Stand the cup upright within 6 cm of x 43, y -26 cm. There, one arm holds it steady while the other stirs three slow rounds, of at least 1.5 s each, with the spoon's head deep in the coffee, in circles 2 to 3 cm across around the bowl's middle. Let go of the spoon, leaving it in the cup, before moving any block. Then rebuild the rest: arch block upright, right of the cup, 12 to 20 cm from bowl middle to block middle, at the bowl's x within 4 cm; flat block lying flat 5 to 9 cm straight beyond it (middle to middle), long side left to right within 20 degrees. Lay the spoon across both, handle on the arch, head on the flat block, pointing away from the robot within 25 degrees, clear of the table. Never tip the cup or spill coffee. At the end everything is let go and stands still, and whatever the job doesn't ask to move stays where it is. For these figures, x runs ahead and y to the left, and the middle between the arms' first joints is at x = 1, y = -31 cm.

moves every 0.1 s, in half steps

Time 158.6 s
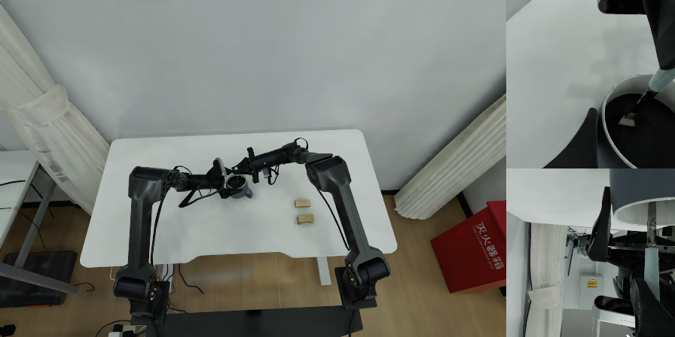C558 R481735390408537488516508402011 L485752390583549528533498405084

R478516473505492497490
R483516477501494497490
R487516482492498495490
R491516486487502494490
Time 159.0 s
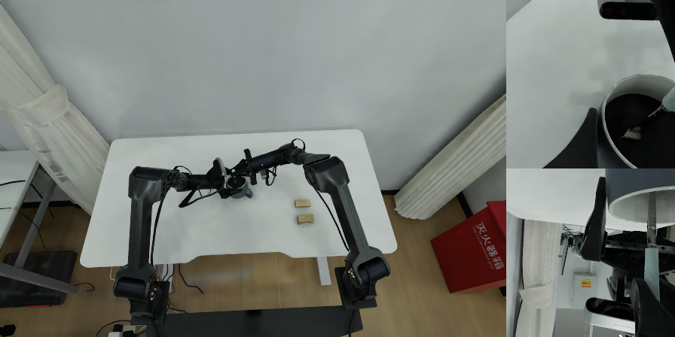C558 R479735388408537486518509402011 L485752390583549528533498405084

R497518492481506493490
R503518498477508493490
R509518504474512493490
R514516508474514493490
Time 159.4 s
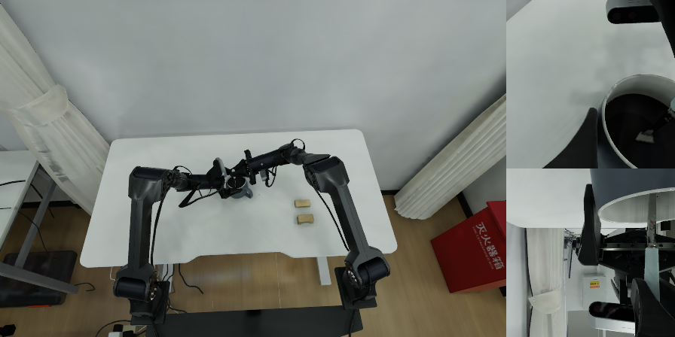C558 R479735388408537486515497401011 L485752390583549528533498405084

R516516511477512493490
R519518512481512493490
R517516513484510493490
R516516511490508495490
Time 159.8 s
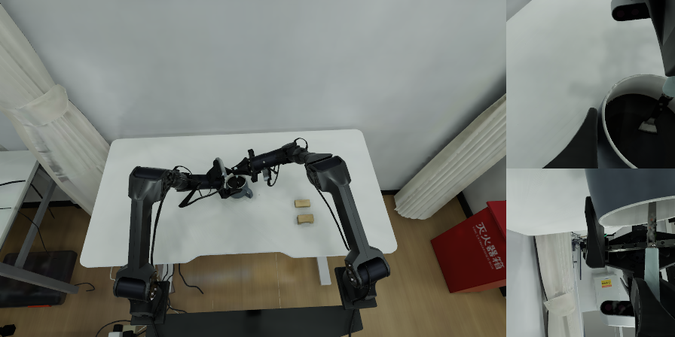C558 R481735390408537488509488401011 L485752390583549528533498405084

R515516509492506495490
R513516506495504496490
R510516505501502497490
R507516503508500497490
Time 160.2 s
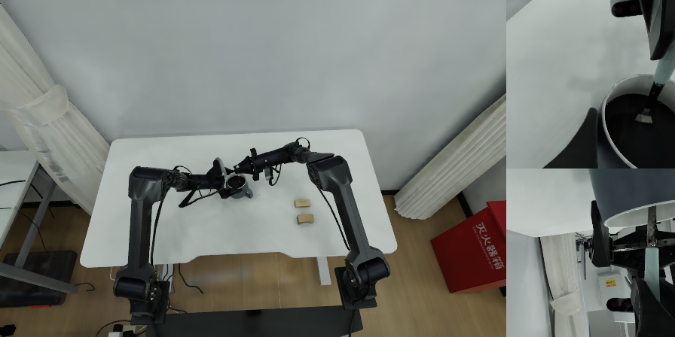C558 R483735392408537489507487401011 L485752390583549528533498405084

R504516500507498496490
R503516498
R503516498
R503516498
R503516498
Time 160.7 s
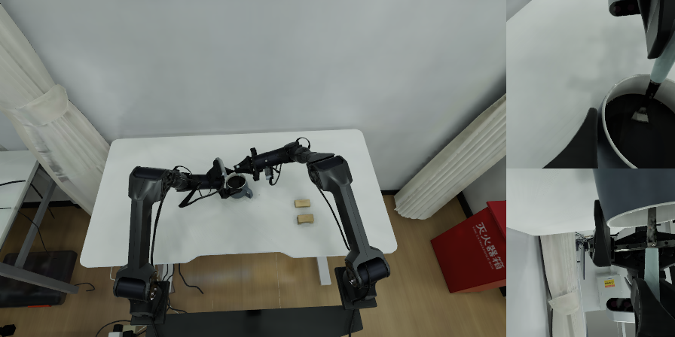C558 R483735392408538489507489401011 L485752390583549528533498405084

R503514498
R502512496
R502510496
R501506497
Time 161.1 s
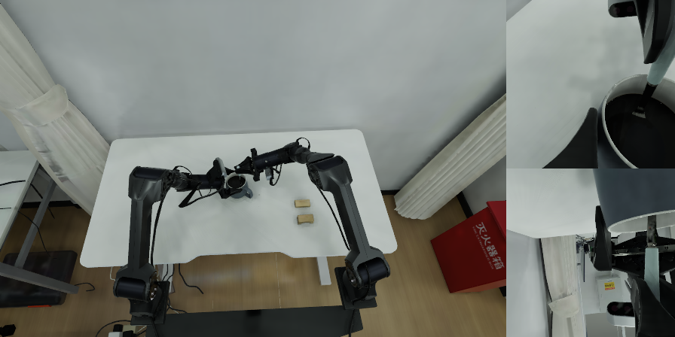C558 R484737392409539490507490401011 L485752390583549528533498405084

R501504497
hold
hold
hold
L500500500500502500517
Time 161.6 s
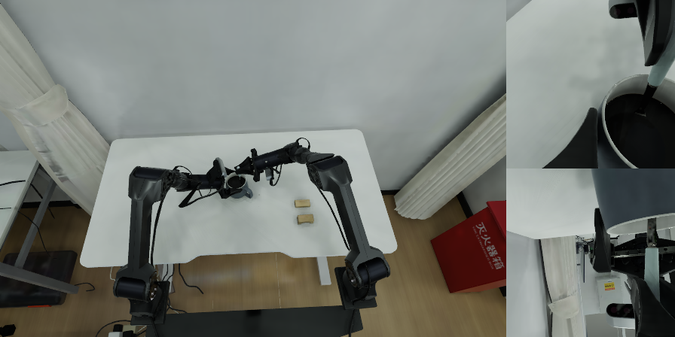C558 R484737392409539489507490401011 L485752390583549528532498405086

L500500500500502500517
L499500498500500500512
L497498499
L497496499
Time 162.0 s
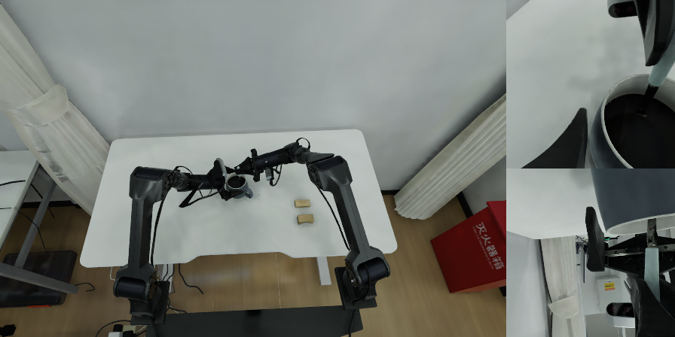C558 R484737392409539489507490401011 L485752390583549527532499405099

L497496499
R494500499501500497490 L488492496
R492500498502498492490 L480488494
R482502495504498481490 L462476489
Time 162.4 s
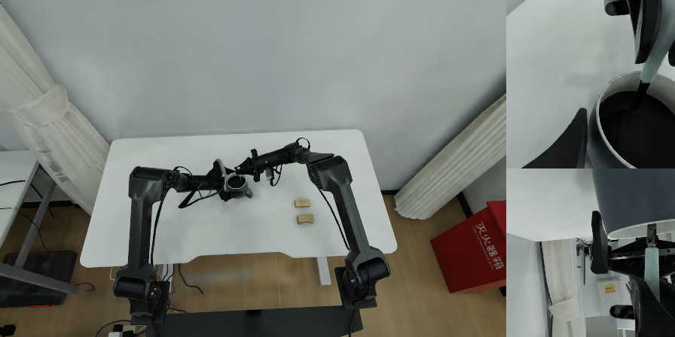C558 R484739392410542490507490401011 L484752388582550527532498405099

R471500492506496472490 L445466485500498500500
R460492492509494466490 L431460477498496501500
R460496492510494463490 L425460471496494505500
R469494496508496471490 L442468475496494505500
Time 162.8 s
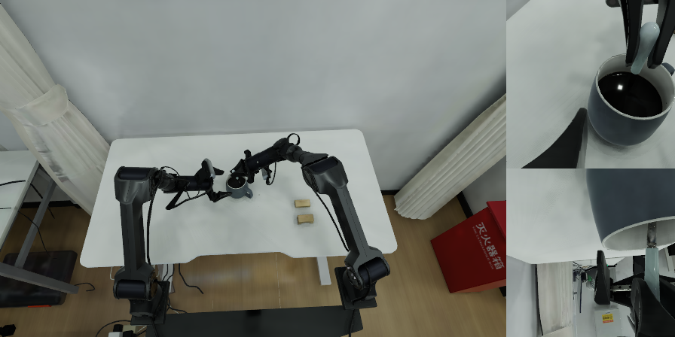C558 R479740389420558488509491401011 L473746385581552528534498406099

R473496498508498476490 L441472471496492505500
R474498500510498475490 L436474467494488506500
R475498502510498475490 L435478465493486507500
R475502502509496473490 L429478467494484509500
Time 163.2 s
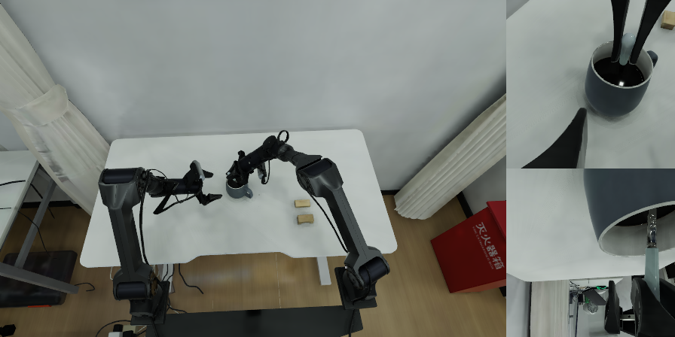C558 R476742388429570488511493401011 L464742379578555531540495408099

R475506502509498473490 L424478465495484510500
R475508502510498475490 L424478463495484510500
R476512499508498476490 L422478462495482510500
R477514498508498479490 L422478462495480510500
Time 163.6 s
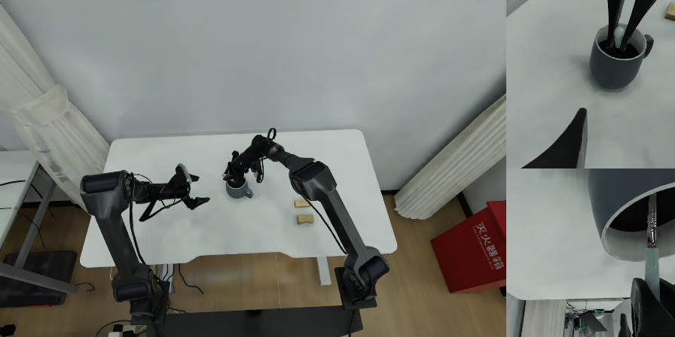C558 R473744388441580489513496401011 L452737373572559536548496412099

R480512498506500480490 L422480462495478510500
R486506500503500486490 L446488475495484508500
R490502499504500491490 L453490478497486507500
R492500498501500494490 L456490478498486508500
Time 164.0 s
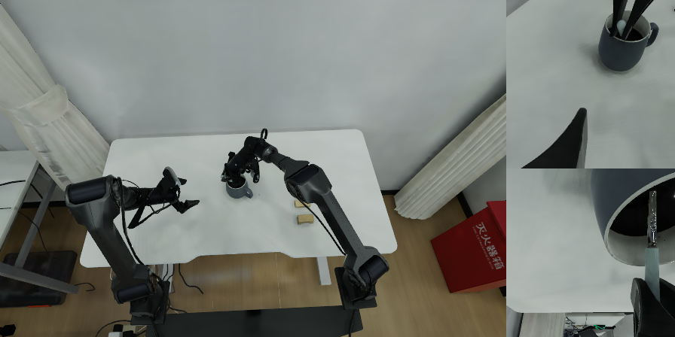C558 R471746388447584491513497401011 L443734369567562542555496417099

R492500498502500496490 L456490476498486508500
R492500498 L458492479498488508500
R492500498502500496490 L465494482497490507500
R493500500 L472496485498492504500
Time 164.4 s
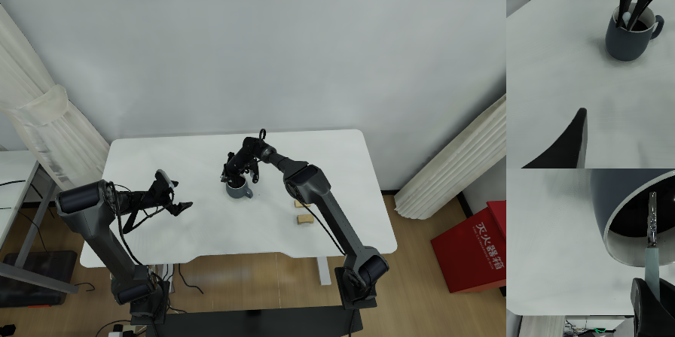C558 R471746387449585491513498401011 L437732366562564545560498420099

R493498500 L475496487498492504500
R493498500 L478498488498492504500
R493498500 L479498489498492504500
R494498499 L479498489498492504500
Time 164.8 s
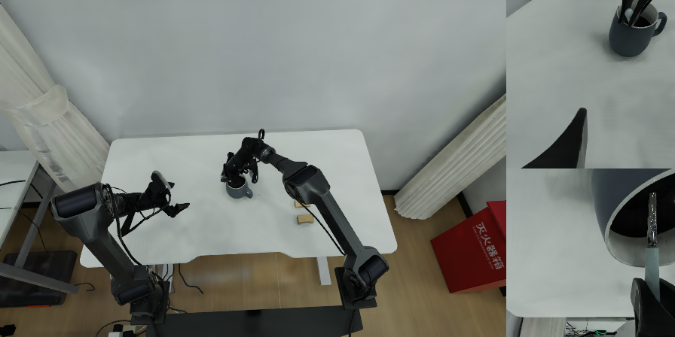C558 R471747388450586492513498401011 L435731364560564547562499422099

R496498498 L479498489498492504500
R497498499 L485500491498494504500
L490502495
L492502495
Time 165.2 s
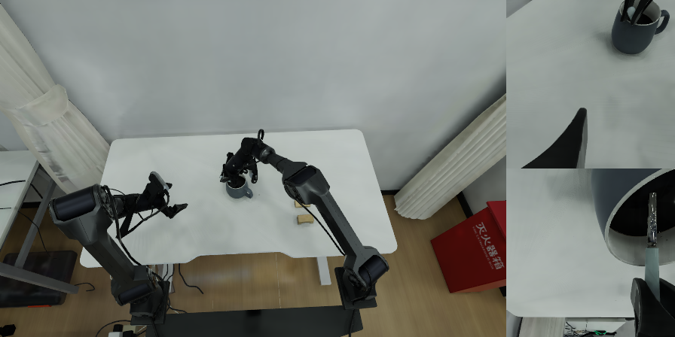C558 R470747387450586492513498401011 L433731364559565548564499423099

L493502497
L493502497
L493504497
L495502496
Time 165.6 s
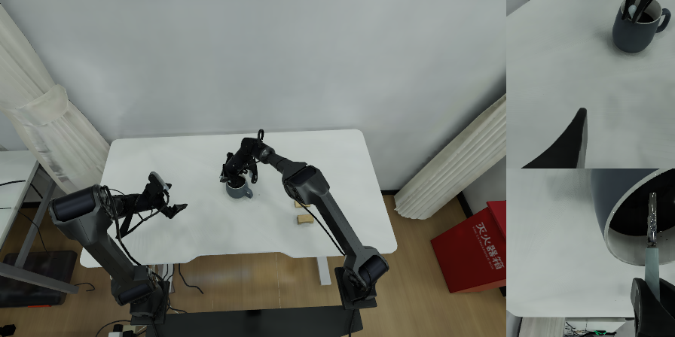C558 R470747387450586492513498401011 L433731363558566548564499423099

L496502498
hold
hold
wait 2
R500498500500500500540
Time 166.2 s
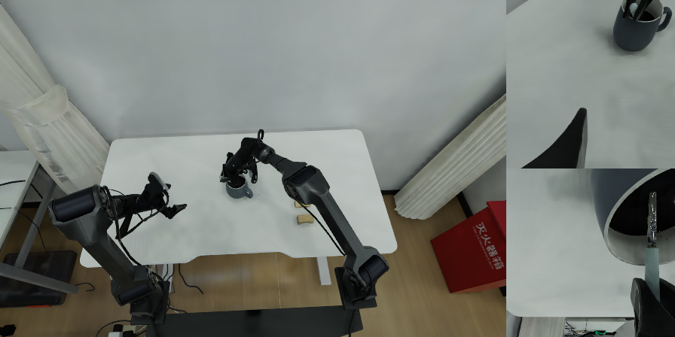C558 R470747387450586492513498401015 L432731363558566548565499424099

R500498500500500500540
R500500500500500500540
R500500500500500500540
R500498500500500500531
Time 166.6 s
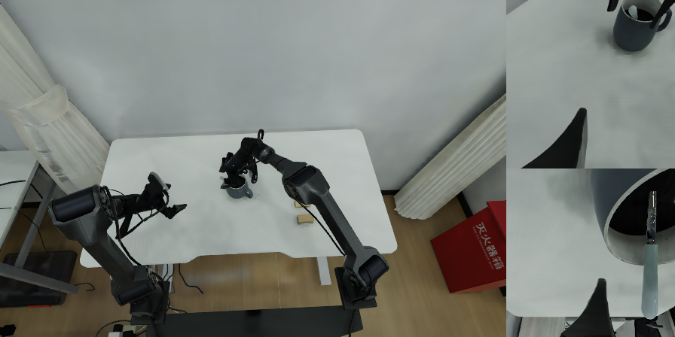C558 R470746387450586492513498401075 L432731363558566548565499424099

R501500502500500500515
hold
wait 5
R506492501
R510486501
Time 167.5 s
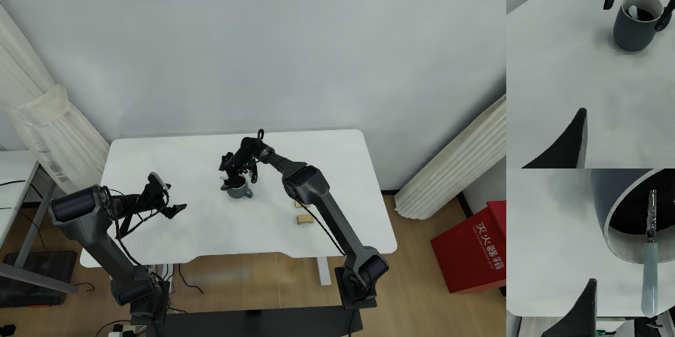C558 R470746387450586492513498401084 L432731363558566548565499424099

R526468500502498499500
R538452500503496498500
R559456496509488492500
R574470489516478488500
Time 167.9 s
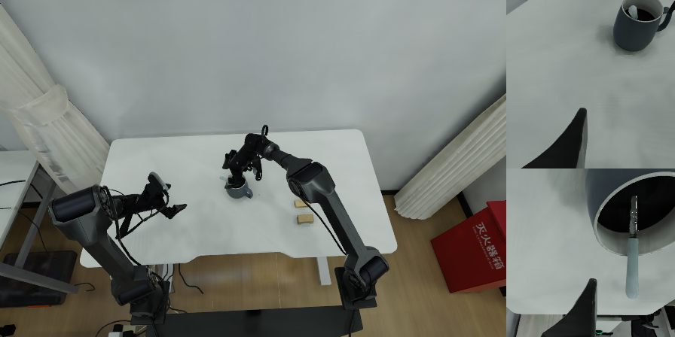C558 R476741386452587491516499401084 L432731363558566548565499424099

R590494474523466481500
R600510468528458477500
R608518465534452476500
R613518466534446476500
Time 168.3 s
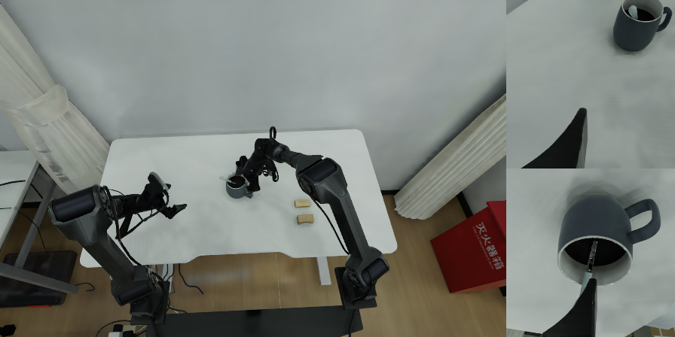C558 R492742378466594492540507409084 L432731363558566548565499424099

R618518466534440476500
R618518466533436477500
R619520463530434476500
R619520463528432477500
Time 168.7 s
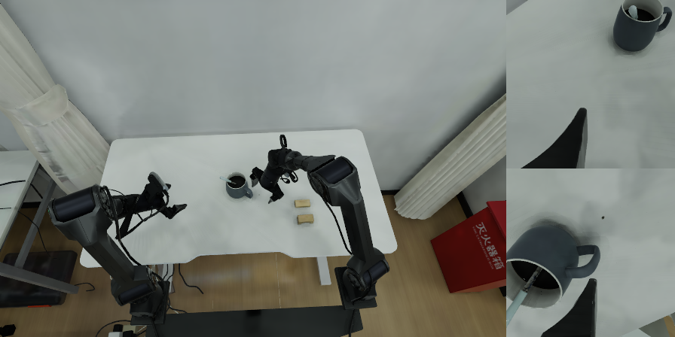C558 R512746371480598496570511430084 L432731363558566548565499424099

R620520462525430480500
R620520462522428479500
R622520461519428481500
R624522457516426480500
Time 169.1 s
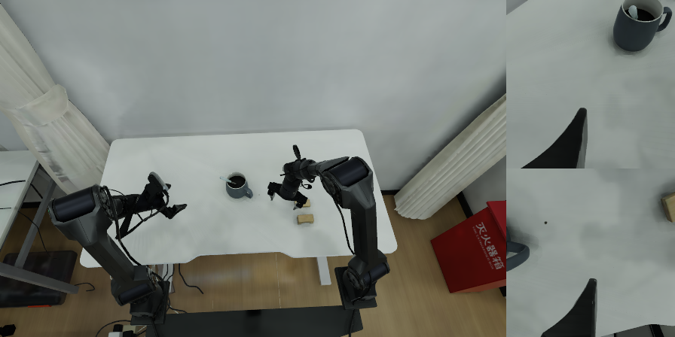C558 R532750363492600500593507463084 L432731363558566548565499424099

R624522457513428483500
R623522455509428485500
R596516465508442490500
R571510474506456494500
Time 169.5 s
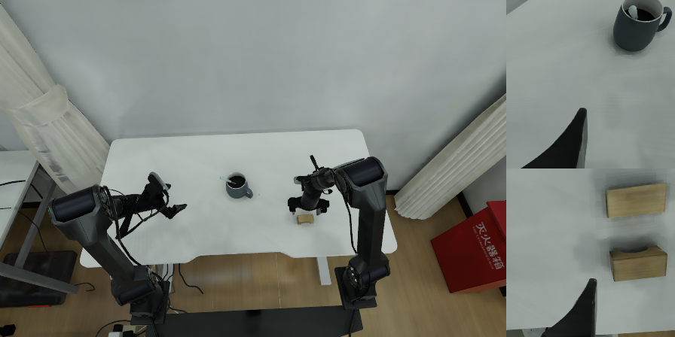C558 R550753355500600501600500498084 L432731363558566548565499424099

R539504490505474497500
R518500498504486500500
R506496501506492501500
R503496501
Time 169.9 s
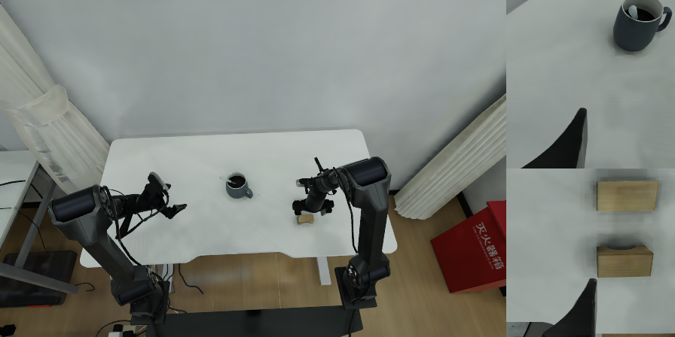C558 R553754354500600502600499506084 L432731363558566548565499424099

R503496501
hold
hold
hold
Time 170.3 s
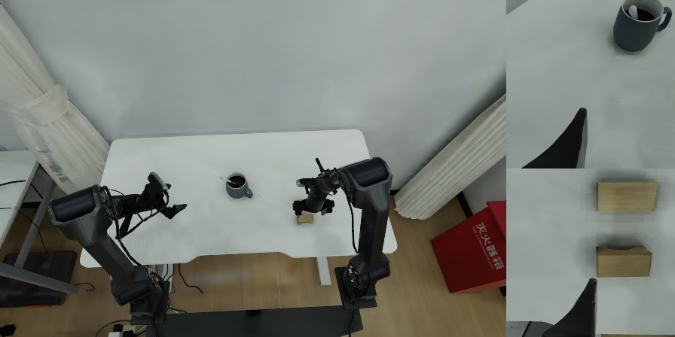C558 R553753354500600503600500507084 L432731363558566548565499424099

hold
hold
hold
R497512499
R494522499
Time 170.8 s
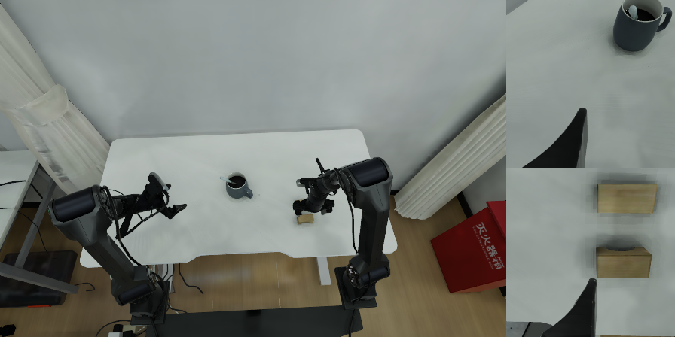C558 R553754355499600504600500507084 L432731363558566548565499424099

R490542499
R489554493
R490552495
R489546498
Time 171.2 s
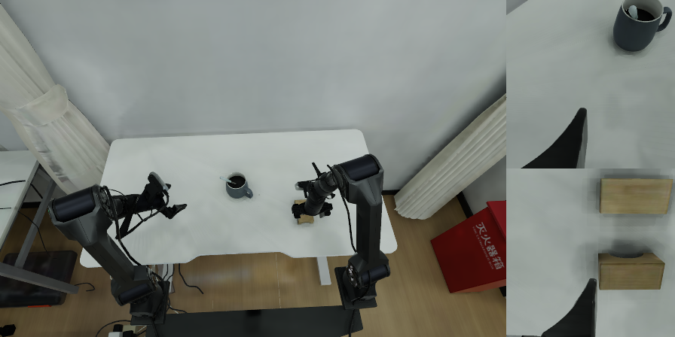C558 R553760354500600504600500508084 L432731363558566548565499424099

R490540499
R490534504
R490528504
R492526503
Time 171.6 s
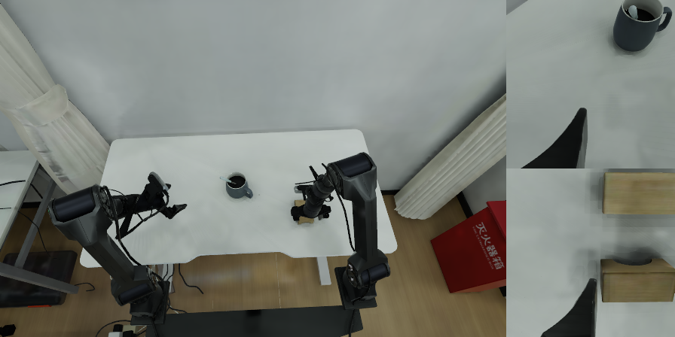C558 R553765354500600503600500507084 L432731363558566548565499424099

R492522503
R492522503
R492522503
R494522502
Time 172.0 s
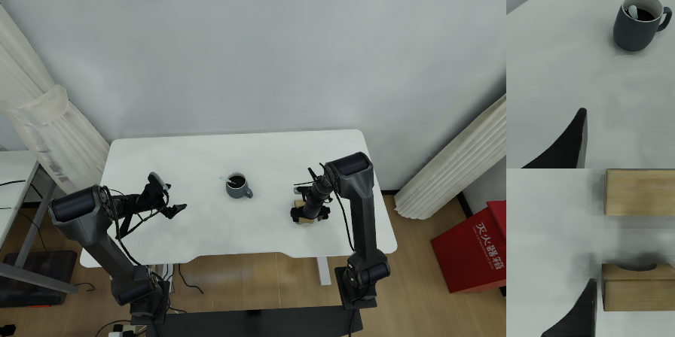C558 R553768354500600504600500508084 L432731363558566548565499424099

R494516502
R494512502
R492508503
R492508503
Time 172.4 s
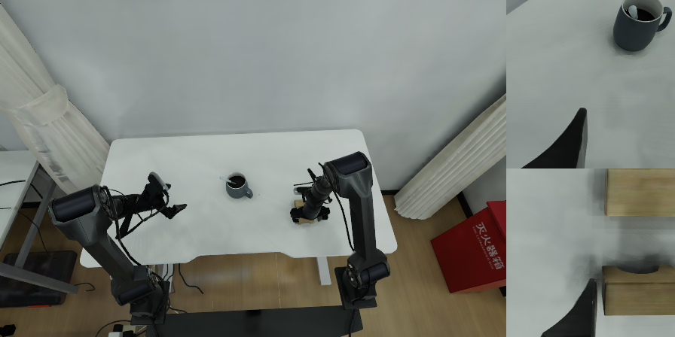C558 R553768354500600504600500508084 L432731363558566548565499424099

R494508502
R494508502
R496506500
R497504499
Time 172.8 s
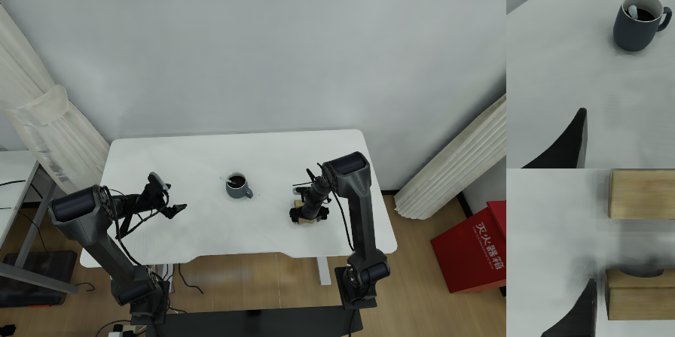C558 R552769354500600504600500507084 L432731363558566548565499424099

hold
hold
hold
hold
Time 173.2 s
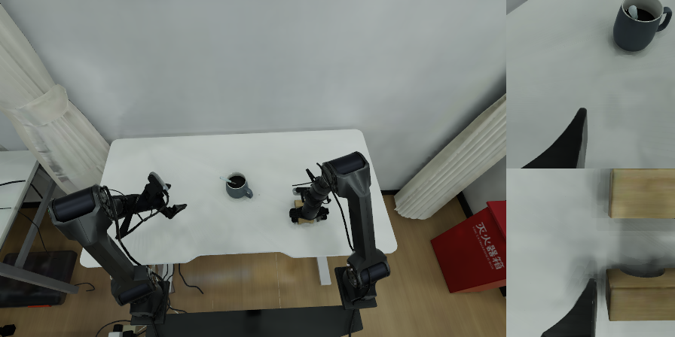C558 R552769354500600503600500507084 L432731363558566548565499424099

R500500500500498500464
R500500500500498500464
R500500500500498500479
R500500500500500500489
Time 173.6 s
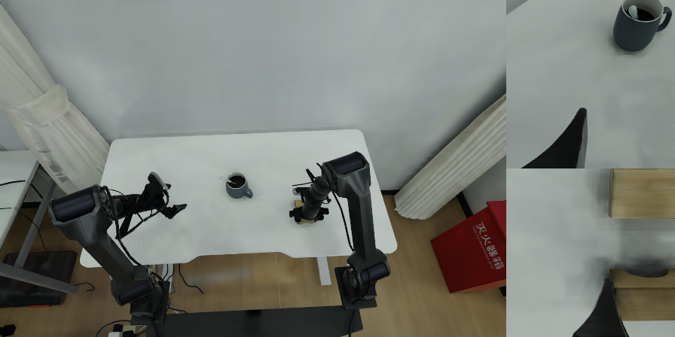C558 R552769354500600503600500507060 L432731363558566548565499424099

R500500500500500500489
R500500500500500500489
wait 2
R500488500
R501476502
R495454508
R491436513
R476444529
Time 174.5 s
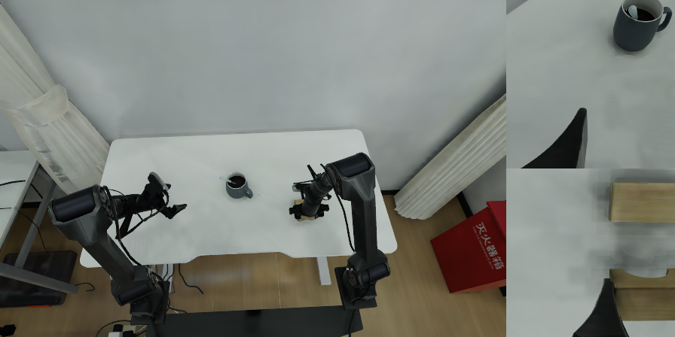C558 R551764356500600504600500508060 L432731363558566548565499424099

R461458546
R450474560
R446482565500504500490
R465492539
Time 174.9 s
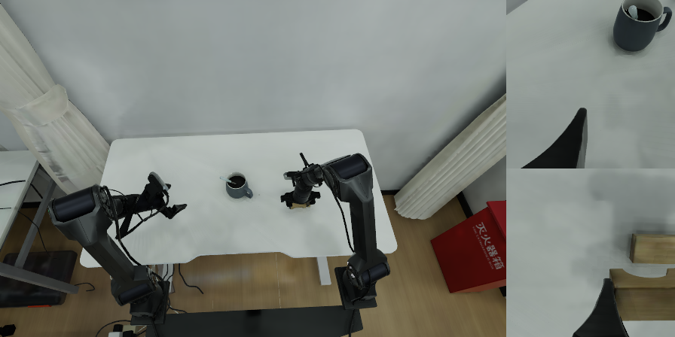C558 R543759367499600506600500509060 L432731363558566548565499424099

R466496533494506499490
R463498540494506499490
R454496550496506500490
R451496554497506499490
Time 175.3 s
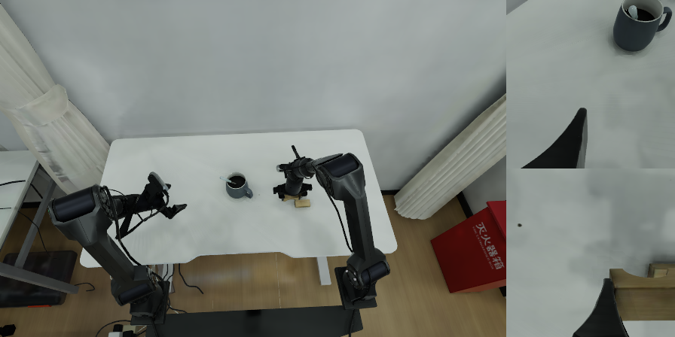C558 R536759376500600506600500508060 L432731363558566548565499424099

R454496550496506500490
R454496548496506500490
R458498543496506500490
R461500539496506500490
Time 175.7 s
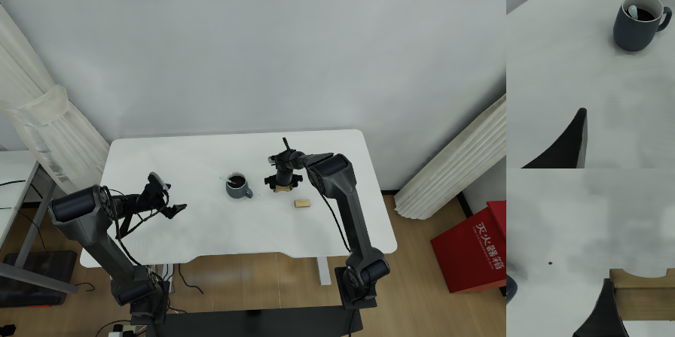C558 R528760385500600506600500507060 L432731363558566548565499424099

R476500522494506499490
R486514511494506499490
R492524503497504499490
R492526503
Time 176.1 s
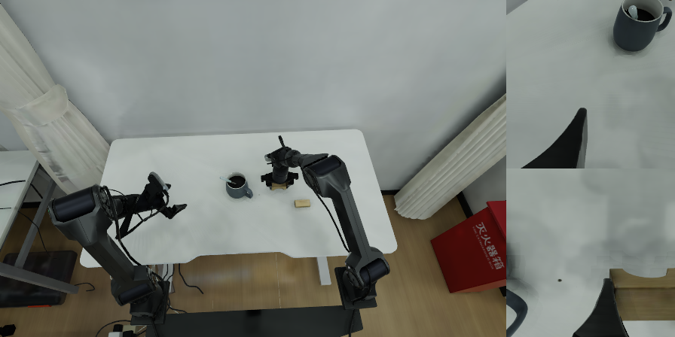C558 R526763388501600504600499506060 L432731363558566548565499424099

R494524502
R493518504
R495514503
R495512503
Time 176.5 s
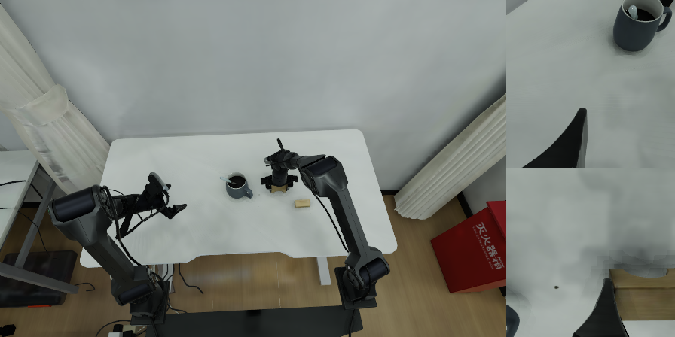C558 R526767387502600503600498506060 L432731363558566548565499424099

R495512503
R496510505
R496510505
R496504505
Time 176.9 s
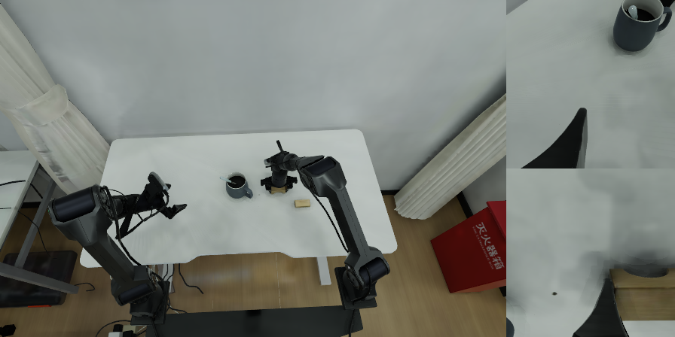C558 R526769387501600503600498506060 L432731363558566548565499424099

R496500505
R498498504
R497498502
R497496502
R498496501
hold
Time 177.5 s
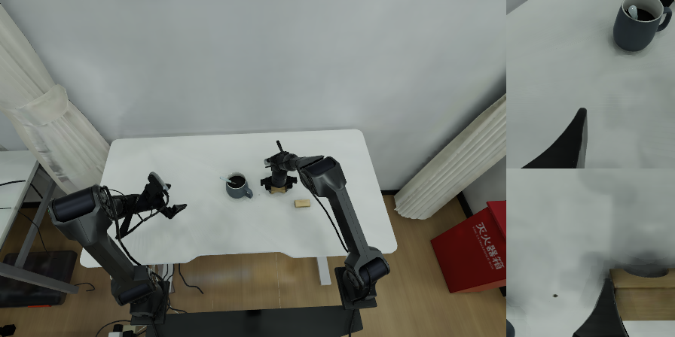C558 R526769388501600503600499505060 L432731363558566548565499424099

hold
hold
R498498501500502500526
R498498501500502500526
R500498500500500500516
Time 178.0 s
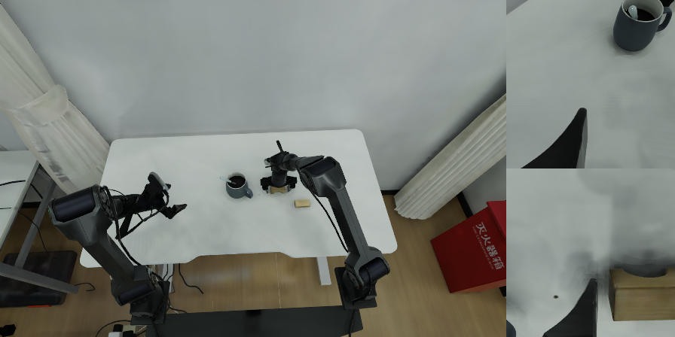C558 R525769388501600503600499505083 L432731363558566548565499424099

hold
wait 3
R500490500
R500482500
R500458500
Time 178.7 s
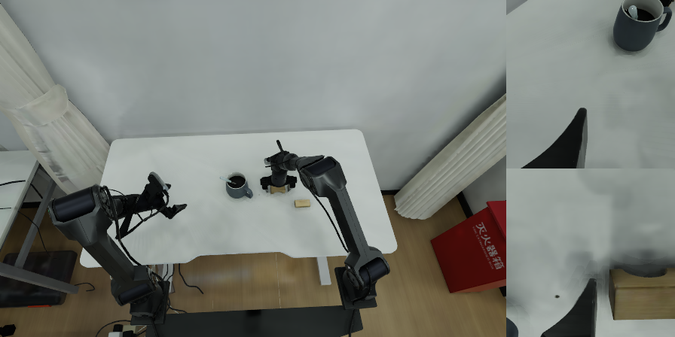C558 R525768388501600504600499504084 L432731363558566548565499424099

R500438500
R515436490
R529442479
R553466464501498497500
